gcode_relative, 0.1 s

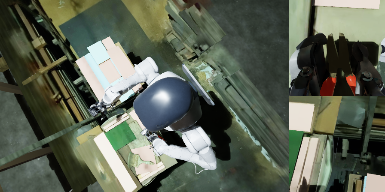R 465 -238 230, 83 13 -54, 14 -99 -3, 120. L 203 125 50, 6 -46 -88, -99 -17 2, 27. Camera 175 -4 1297, -9 -14 -99, -84 55 0

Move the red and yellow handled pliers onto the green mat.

T2 G91 G1 X11.9 Y-7.0 Z3.3 A0.2 B-0.4 C0.8 S0.0
